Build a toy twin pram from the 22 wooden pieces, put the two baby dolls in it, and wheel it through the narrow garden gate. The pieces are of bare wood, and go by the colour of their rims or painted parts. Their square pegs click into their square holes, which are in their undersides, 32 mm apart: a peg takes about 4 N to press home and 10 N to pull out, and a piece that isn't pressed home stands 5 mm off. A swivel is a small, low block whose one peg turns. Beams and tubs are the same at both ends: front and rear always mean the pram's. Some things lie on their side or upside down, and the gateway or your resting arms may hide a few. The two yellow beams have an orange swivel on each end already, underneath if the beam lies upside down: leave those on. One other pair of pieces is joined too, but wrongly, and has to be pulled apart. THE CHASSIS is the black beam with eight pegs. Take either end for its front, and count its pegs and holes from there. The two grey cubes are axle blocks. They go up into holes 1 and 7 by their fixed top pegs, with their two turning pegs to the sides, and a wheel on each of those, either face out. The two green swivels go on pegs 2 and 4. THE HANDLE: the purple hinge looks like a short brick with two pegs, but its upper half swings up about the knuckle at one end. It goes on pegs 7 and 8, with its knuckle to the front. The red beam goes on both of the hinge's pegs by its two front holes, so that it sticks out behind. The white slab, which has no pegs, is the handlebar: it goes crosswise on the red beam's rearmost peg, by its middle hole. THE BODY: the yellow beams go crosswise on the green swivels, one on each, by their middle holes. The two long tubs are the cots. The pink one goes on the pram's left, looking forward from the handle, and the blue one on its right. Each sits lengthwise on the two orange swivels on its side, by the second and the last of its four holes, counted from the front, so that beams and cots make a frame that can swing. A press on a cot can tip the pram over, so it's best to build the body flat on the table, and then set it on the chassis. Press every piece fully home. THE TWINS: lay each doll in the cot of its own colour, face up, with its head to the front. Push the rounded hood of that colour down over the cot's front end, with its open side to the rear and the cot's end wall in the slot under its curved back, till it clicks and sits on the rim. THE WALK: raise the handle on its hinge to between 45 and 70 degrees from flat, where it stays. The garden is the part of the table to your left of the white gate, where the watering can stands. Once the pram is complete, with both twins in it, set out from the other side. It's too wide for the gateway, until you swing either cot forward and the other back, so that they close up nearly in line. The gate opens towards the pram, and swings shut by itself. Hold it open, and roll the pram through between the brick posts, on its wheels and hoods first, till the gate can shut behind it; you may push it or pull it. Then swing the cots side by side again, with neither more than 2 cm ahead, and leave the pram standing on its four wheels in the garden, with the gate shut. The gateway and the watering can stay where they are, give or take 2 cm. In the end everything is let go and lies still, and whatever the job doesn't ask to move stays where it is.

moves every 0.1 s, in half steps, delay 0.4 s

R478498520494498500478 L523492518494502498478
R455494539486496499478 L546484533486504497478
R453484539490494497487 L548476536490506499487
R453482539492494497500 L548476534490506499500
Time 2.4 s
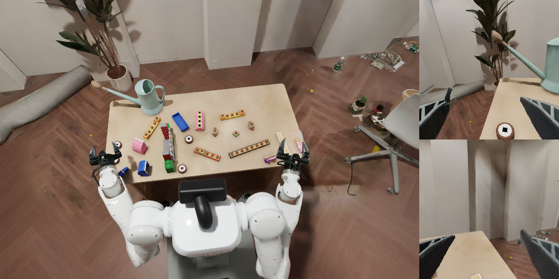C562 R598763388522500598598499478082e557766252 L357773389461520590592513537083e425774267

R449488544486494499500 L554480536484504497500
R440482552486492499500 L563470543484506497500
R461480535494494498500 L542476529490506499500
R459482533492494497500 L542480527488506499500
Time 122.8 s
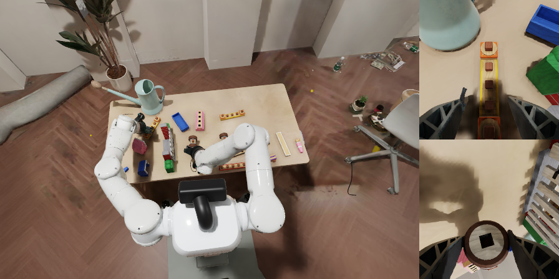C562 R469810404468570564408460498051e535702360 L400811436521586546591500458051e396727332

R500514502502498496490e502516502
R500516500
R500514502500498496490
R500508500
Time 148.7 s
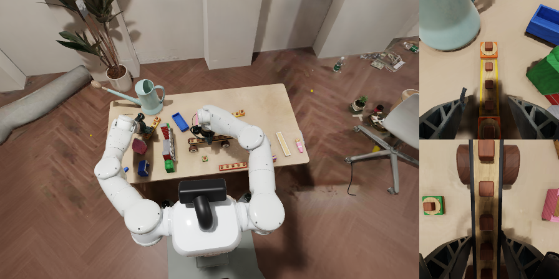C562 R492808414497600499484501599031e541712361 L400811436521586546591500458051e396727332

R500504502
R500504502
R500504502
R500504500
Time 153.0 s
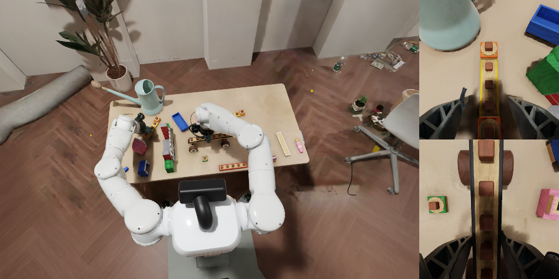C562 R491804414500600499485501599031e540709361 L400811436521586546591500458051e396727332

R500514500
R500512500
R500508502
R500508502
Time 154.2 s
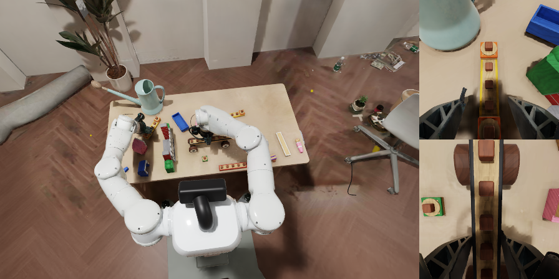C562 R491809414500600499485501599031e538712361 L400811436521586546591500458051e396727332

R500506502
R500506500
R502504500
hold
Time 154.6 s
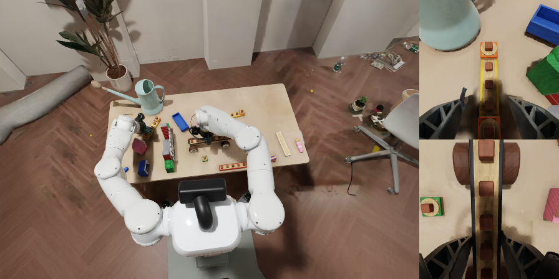C562 R491809414500600499485501599031e538712361 L400811436521586546591500458051e396727332

hold
hold
hold
hold
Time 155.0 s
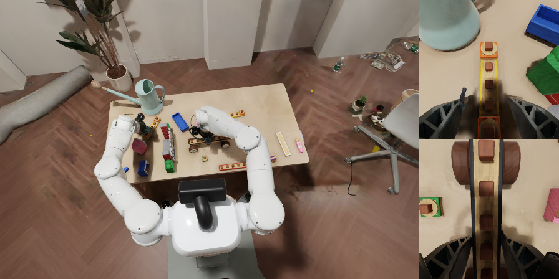C562 R491810414501600499485501599031e538713361 L400811436521586546591500458051e396727332

hold
hold
R500502500
R500504500
hold
R500504500
R500500500
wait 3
R500498500500500502490
R500494500500500504490
R500468500
R498442500
R498452504
R498480504
hold
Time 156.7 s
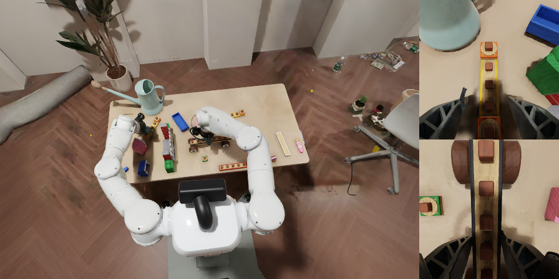C562 R492809413499600499485501599031e539712361 L400811436521586546591500458051e396727332

hold
hold
R498506500
R498512498500500502490
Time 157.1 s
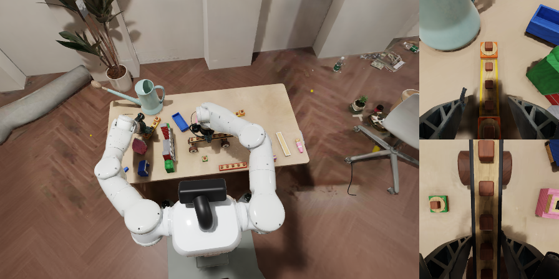C562 R492803414499600500485500599031e541708361 L400811436521586546591500458051e396727332

R498510500
R498510498500500504490
R498512500
R500512498
R498512500500500502490
R498512500
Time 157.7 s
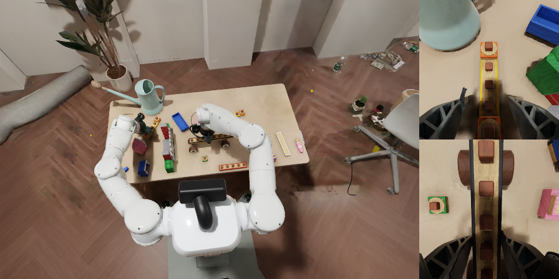C562 R491804414498600500485500599031e541709361 L400811436521586546591500458051e396727332

R498510500500500502490
R498506502
R500506504
R500504502
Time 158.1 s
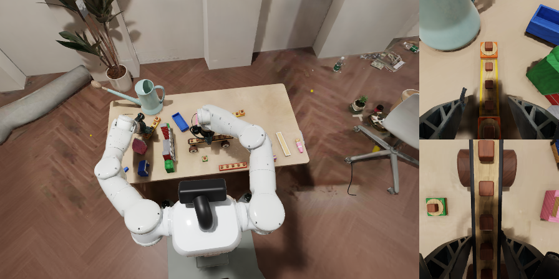C562 R491807413497600499484500599031e542711361 L400811436521586546591500458051e396727332

R498504500
R498504502
R498504500
R498504502
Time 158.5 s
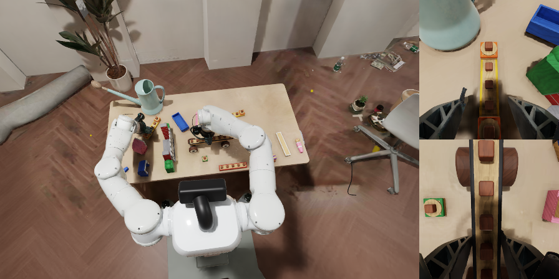C562 R491808413496600499485500599031e542711361 L400811436521586546591500458051e396727332

hold
R500504502
hold
R500504500
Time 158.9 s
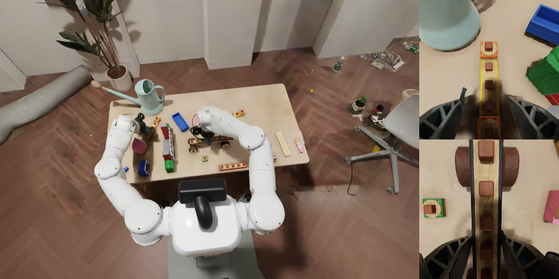C562 R491809413496600499485500599031e542712361 L400811436521586546591500458051e396727332

R498506500
R500500500
R500500500
hold
hold
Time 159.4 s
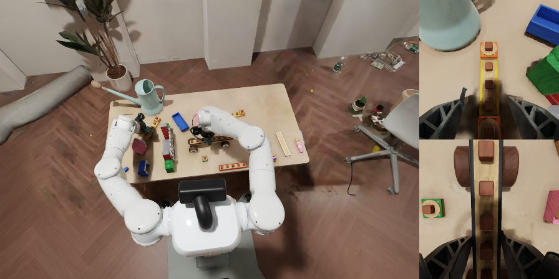C562 R491809413496600499485500599031e541712361 L400811436521586546591500458051e396727332

hold
R500500500500500498490
R500500500500500496490
R500472502
R500444502
R500456504
R500482504
hold
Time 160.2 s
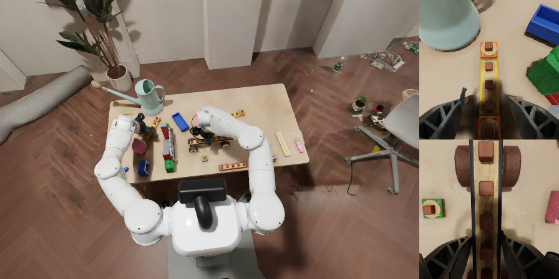C562 R491808413498600499485501599031e541711361 L400811436521586546591500458051e396727332

hold
R500506498
R500512498
R500512500
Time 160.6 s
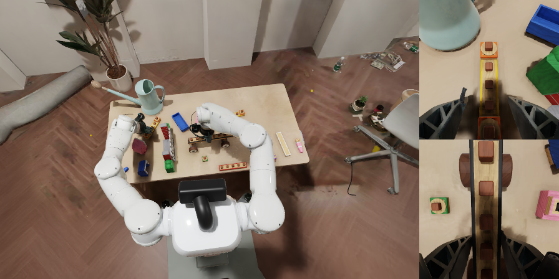C562 R491803414498600499484500599031e542708361 L400811436521586546591500458051e396727332

R500514500
R500514502
R500514500
R500512502500502502490
R500514500
R500512500
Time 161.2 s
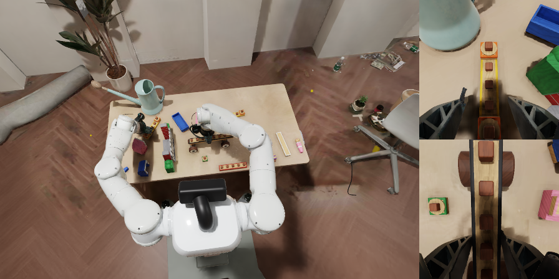C562 R491805413497600499485500599031e542709361 L400811436521586546591500458051e396727332

R500510500
R500508502
R498506502
R498506500
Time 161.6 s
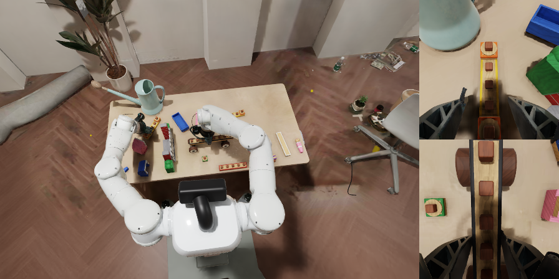C562 R491807413497600499485500599031e541711361 L400811436521586546591500458051e396727332

R498504500
R498504500
R498504500
R500504500
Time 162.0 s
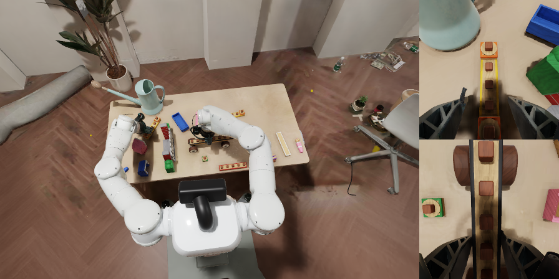C562 R491809414496600499485500599031e541712361 L400811436521586546591500458051e396727332

R500504502
R500504502
R500506500
R500506500
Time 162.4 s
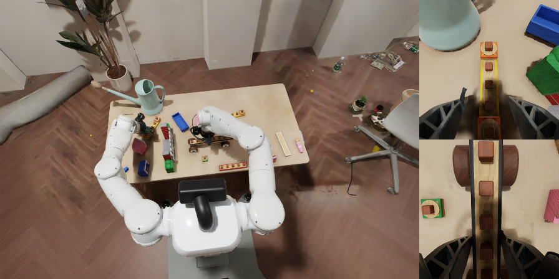C562 R491810413496600499485501599031e541713361 L400811436521586546591500458051e396727332

R500500500
hold
hold
hold
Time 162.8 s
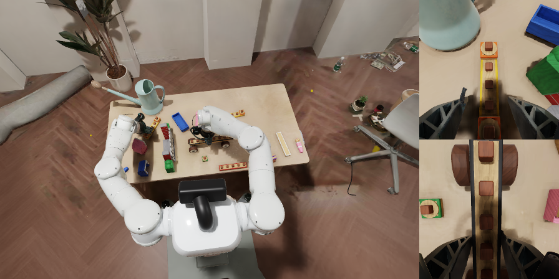C562 R491810414496600499486500599031e541712361 L400811436521586546591500458051e396727332

hold
hold
R500472500
R500444500
R500454506
R500480506
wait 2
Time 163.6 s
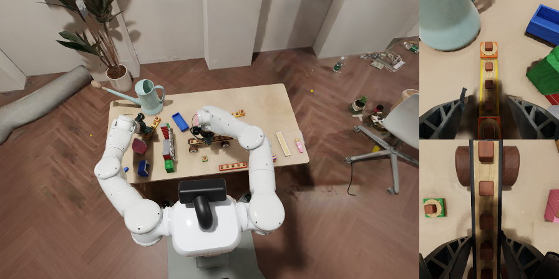C562 R491807413497600499485501599031e541711361 L400811436521586546591500458051e396727332

R500504498
R498510498
R498512498
R498512500
R500512500
R500512500
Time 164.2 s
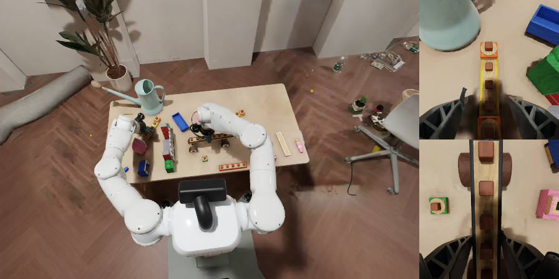C562 R491804414497600499485500599031e542709361 L400811436521586546591500458051e396727332

R500512500
R498514502
R498512500
R498510500
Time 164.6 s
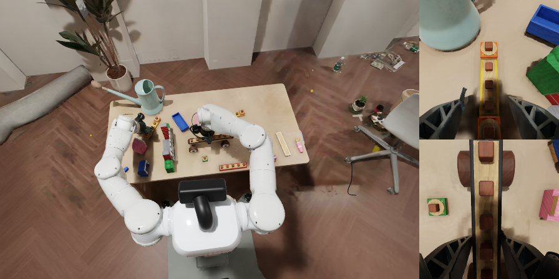C562 R491806413497600499485501599031e542710361 L400811436521586546591500458051e396727332

R500506502
R500506502
R500504502
R500504502
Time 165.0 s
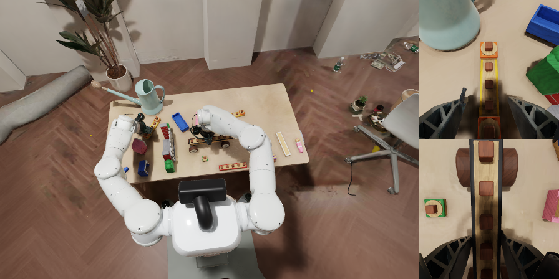C562 R491808413497600499485501599031e541711361 L400811436521586546591500458051e396727332

R500504502
R500504502
R500504502
R500504504
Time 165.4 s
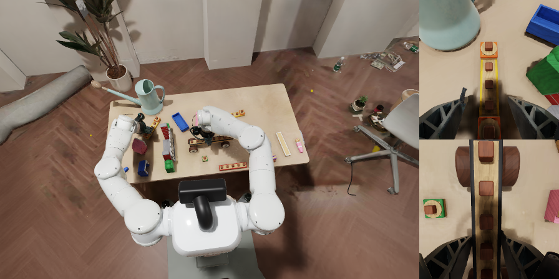C562 R491809413496600499485501599031e541712361 L400811436521586546591500458051e396727332

R500504504
R500504502
R500500500
hold
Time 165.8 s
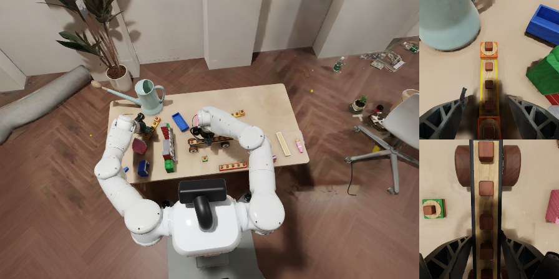C562 R491810413496600499485501599031e541712361 L400811436521586546591500458051e396727332

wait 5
R500470500
R500442500
R498454506
R498480506
hold
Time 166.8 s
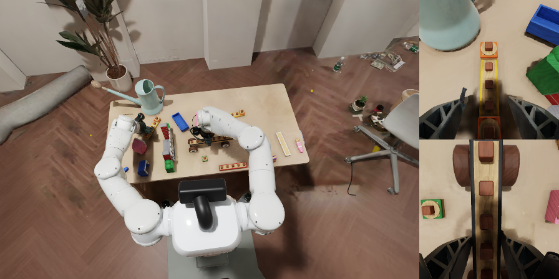C562 R491809413497600499485501599031e541711361 L400811436521586546591500458051e396727332

hold
R500506500500500502490
R500512500500498504490
R500510500
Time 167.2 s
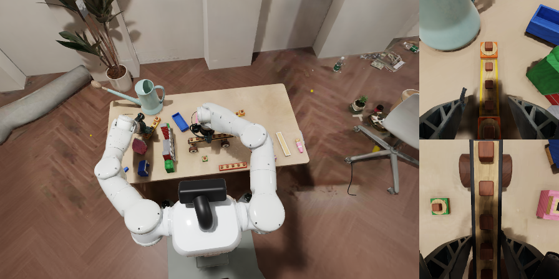C562 R491803413497600499485500599031e543708361 L400811436521586546591500458051e396727332

R500510500
R500512502500498502490
R500512502
R500512502500498502490
R500514504
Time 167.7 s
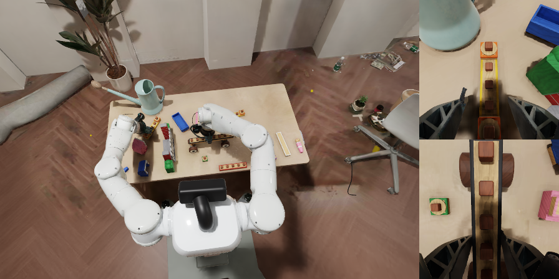C562 R491804413495600499484500599031e543709361 L400811436521586546591500458051e396727332

R502510504
R500506502
R500504502
R500504502
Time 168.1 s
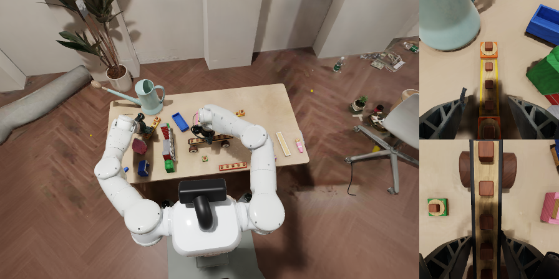C562 R491807413494600498483500599031e543711361 L400811436521586546591500458051e396727332

R500504502
R500504502
R500504502
R498504502
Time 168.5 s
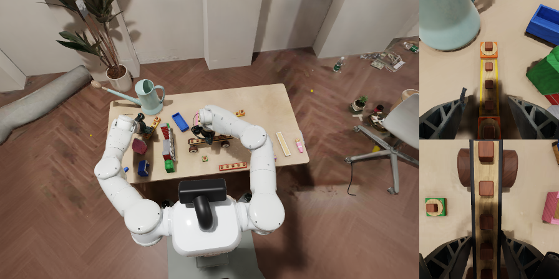C562 R491808413494600498483501599031e543711361 L400811436521586546591500458051e396727332

R498504502
R500504502
R500504502
R500504502
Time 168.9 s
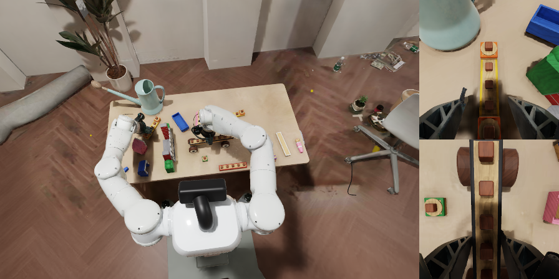C562 R491808413494600498483501599031e543712361 L400811436521586546591500458051e396727332

R500504502
R500504502
R500500500
hold
